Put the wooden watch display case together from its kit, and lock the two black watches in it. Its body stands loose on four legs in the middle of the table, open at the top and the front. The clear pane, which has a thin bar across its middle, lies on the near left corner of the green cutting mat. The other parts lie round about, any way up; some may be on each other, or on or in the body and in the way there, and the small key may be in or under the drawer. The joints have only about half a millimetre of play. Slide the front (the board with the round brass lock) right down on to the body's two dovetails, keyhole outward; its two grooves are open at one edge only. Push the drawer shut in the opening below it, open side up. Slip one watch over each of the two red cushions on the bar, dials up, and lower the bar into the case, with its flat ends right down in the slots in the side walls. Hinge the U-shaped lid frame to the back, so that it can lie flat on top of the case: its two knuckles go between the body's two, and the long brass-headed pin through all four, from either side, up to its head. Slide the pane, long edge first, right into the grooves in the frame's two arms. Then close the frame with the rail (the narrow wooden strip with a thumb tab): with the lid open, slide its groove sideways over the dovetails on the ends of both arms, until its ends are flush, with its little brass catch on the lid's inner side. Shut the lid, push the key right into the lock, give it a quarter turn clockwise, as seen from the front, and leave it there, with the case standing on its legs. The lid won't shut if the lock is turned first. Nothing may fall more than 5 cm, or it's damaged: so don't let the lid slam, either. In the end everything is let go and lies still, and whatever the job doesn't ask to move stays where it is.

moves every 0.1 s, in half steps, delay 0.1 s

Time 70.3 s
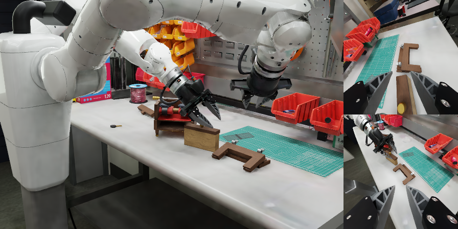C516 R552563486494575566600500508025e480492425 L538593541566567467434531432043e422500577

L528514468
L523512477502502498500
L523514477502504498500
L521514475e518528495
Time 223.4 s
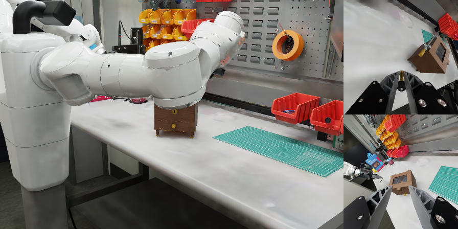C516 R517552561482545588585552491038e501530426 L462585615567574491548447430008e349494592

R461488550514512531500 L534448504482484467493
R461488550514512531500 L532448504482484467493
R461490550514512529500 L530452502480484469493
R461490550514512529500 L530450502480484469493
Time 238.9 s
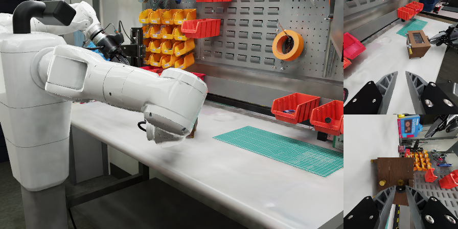C516 R503589570510511599501401511023e502545428 L457564629564574482473500404018e342519602

R492504506514514499490
R492504506514514497490
R494504504508506500490
R494502502
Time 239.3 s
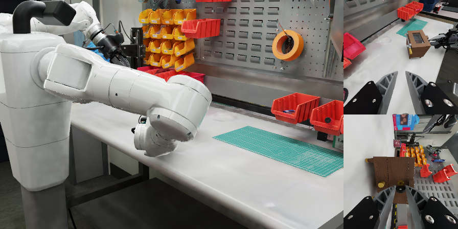C516 R502590571519503598500400503023e504548432 L457564629564574482473500404018e342519602

hold
hold
hold
R500500504502498498490
R502500508504494498490
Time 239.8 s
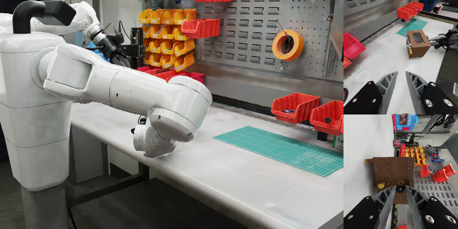C516 R502590572518502598500400502023e504549433 L457564629564574482473500404018e342519602

R500500508507496512490
R500500504508498526490
R498500502506498534490
R498498502506500536490
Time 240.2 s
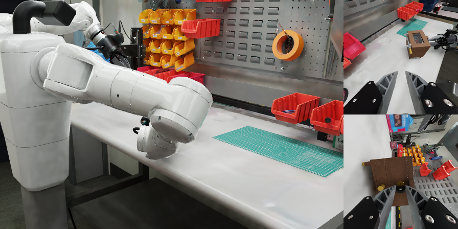C516 R503590573516500599512401498023e504550433 L457564629564574482473500404018e342519602

R500498500506500538490
R500498500508500538490
R498498500508500536490
R498498500506500536490
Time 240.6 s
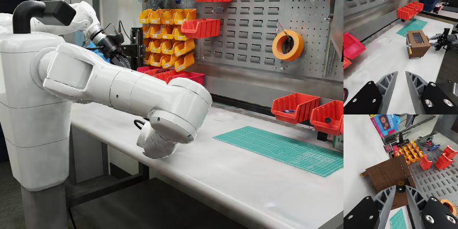C516 R503590573516500599539408494023e504550433 L457564629564574482473500404018e342519602

R500498500506500538490
R500498500508500538490
R500498500508500536490
R500498500506500536490
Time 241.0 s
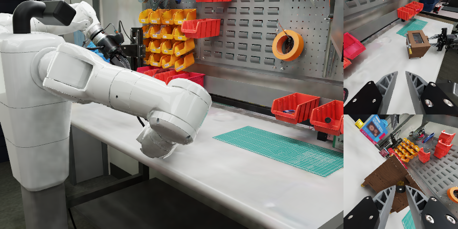C516 R503590573516500599563423490023e503550433 L457564629564574482473500404018e342519602

R500496500506500536490
R500496500508500536490
R500496500508500536490
R500498502506500538490
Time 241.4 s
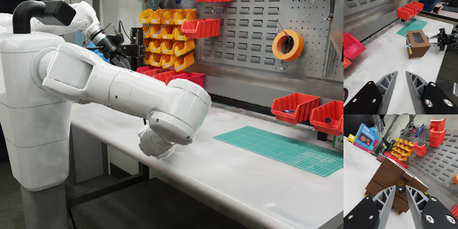C516 R503590573516499599581444486023e503550432 L457564629564574482473500404018e342519602

R500498502506500538490
R500498500508500536490
R500498500508500536490
R500498500506500536490
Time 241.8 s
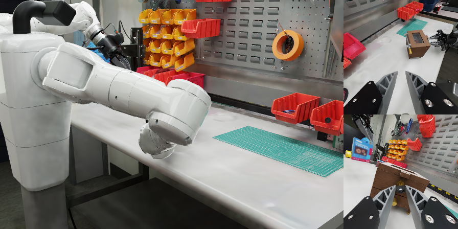C516 R503590573517499599595473484023e503551432 L457564629564574482473500404018e342519602

R500498500506500536490e494508492
R500496500508500536490e494510492
R500496500508500530490
R500498500505500520490
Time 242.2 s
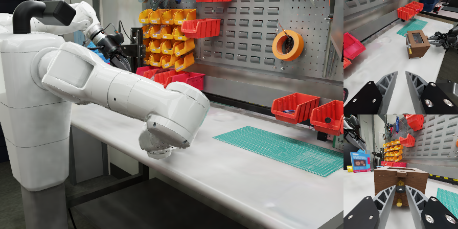C516 R503590573517499599598496483023e502552431 L457564629564574482473500404018e342519602

R500498500503500518490
R500498500503500518490
R500496502502500502490
R500496504499500488490
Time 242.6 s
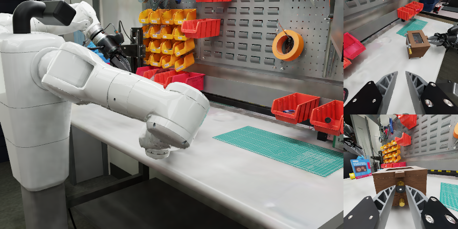C516 R503590573517499599598508483023e502552431 L457564629564574482473500404018e342519602

R500498502500500492490
hold
hold
hold
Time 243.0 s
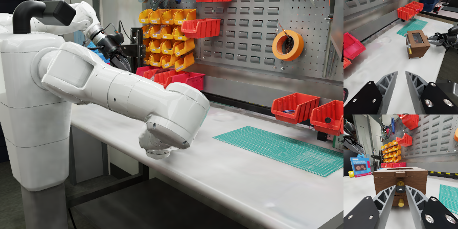C516 R503590573517499598598504483023e502552431 L457564629564574482473500404018e342519602

R500498500500500500514
R500500500500500500510
R500500500500500500507
hold
R497502478
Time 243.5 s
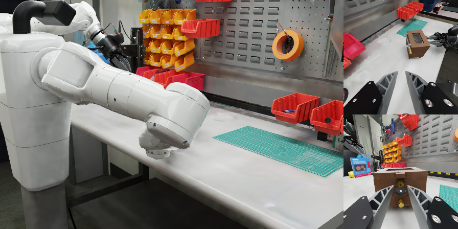C516 R503590573517499598598504483032e502551430 L457564629564574482473500404018e342519602

R494502460
R491506456
R492506474
R493506480
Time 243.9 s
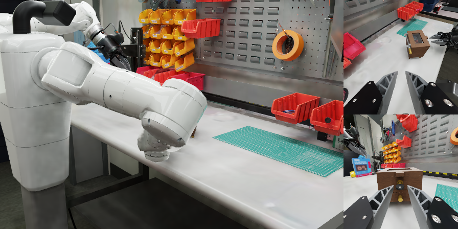C516 R502590567518499598598503483032e500549427 L457564629564574482473500404018e342519602

R493504478
R495506478
R495504482
R495504482
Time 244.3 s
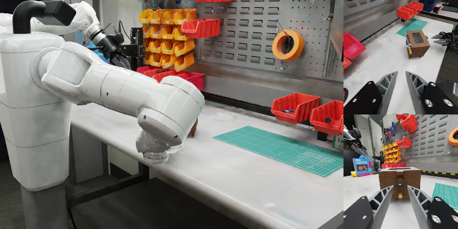C516 R501590564518499598598503483032e499547424 L457564629564574482473500404018e342519602

R495504482
R495506482
R495506486
R496506492
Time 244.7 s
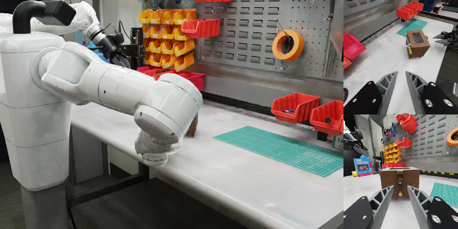C516 R501590561517498598598503483032e497546422 L457564629564574482473500404018e342519602

R496504496
R498504498
R498504498
R498504498
hold
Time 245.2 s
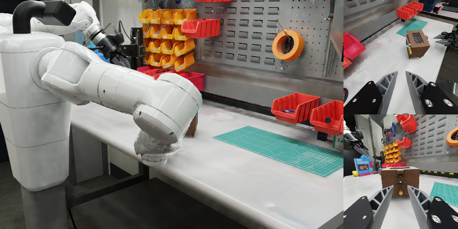C516 R501590560517499598598504483032e497545422 L457564629564574482473500404018e342519602

hold
hold
hold
hold
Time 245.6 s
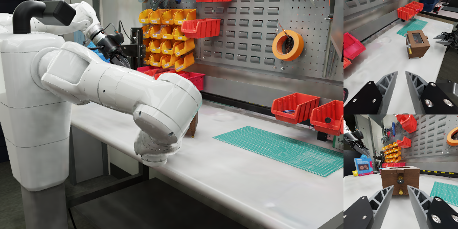C516 R500590560517499598598504483032e497545422 L457564629564574482473500404018e342519602

hold
hold
hold
hold
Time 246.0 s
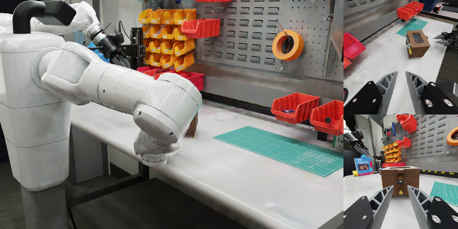C516 R500590560517499598598504483032e497545422 L457564629564574482473500404018e342519602

hold
hold
hold
hold
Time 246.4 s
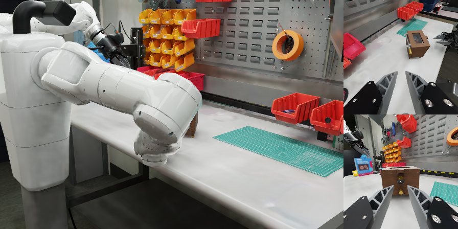C516 R500590560517499598598504483032e497545422 L457564629564574482473500404018e342519602

done
